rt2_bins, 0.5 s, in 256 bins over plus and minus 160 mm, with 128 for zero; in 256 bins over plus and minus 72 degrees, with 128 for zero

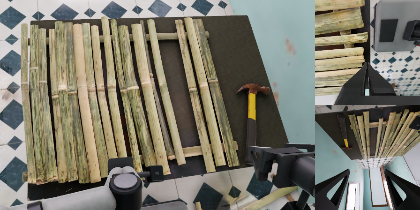R 291 -245 351, 58 5 -82, 3 100 8, 89. L 287 69 75, -1 0 -100, -100 2 1, 4. Camera 229 98 870, 33 -20 -92, -13 -98 16

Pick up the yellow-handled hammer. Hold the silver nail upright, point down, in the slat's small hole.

0 170 99 86 167 136 87 22 124 152 134 133 126 73 248
